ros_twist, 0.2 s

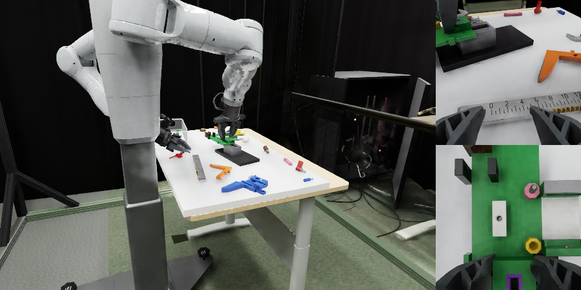R 364 177 71, -6 25 -97, 98 18 -1, 36. L 180 138 50, 82 -30 -49, -34 -94 0, 41. Camera -75 -883 422, 33 89 -32, 94 -35 0

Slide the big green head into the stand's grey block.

right_twist: {linear: {x: 0.004, y: -0.020, z: 0.000}, angular: {x: 0.00, y: 0.00, z: 0.00}}
right_gripper: {position: 0.000}
left_twist: {linear: {x: 0.000, y: 0.000, z: 0.000}, angular: {x: 0.00, y: 0.00, z: 0.00}}
left_gripper: {position: 0.041}
